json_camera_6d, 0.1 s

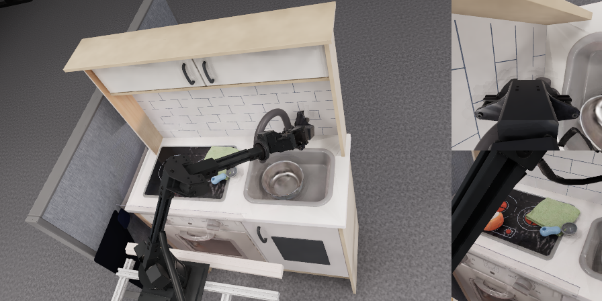R 215 -64 1027, 40 -24 89, 9 97 22, 27. Camera 896, -32 -56 -76
{"arm": {"position": [0.215, -0.064, 1.027], "rotation": [0.913, 0.011, -0.409, 0.087, 0.971, 0.221], "gripper": 0.027}}

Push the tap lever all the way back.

{"arm": {"position": [0.209, -0.071, 1.028], "rotation": [0.917, -0.006, -0.398, 0.101, 0.971, 0.218], "gripper": 0.026}}
